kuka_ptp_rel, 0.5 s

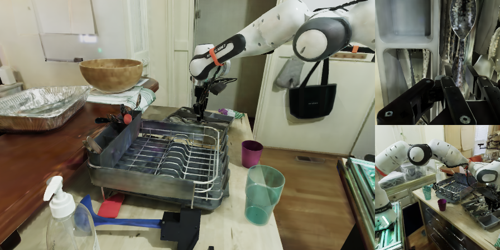R joints -12 62 -15 -62 16 122 -28, 716 -279 46, -1 0 -100, 1 100 0, 22. Camera 385 621 465, 37 -82 -44, -91 -42 3

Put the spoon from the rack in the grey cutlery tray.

PTP_REL {A1 1.91, A2 -11.36, A3 -1.87, A4 -7.27, A5 -0.85, A6 -4.21, A7 -0.40}
GRIP(58.2)
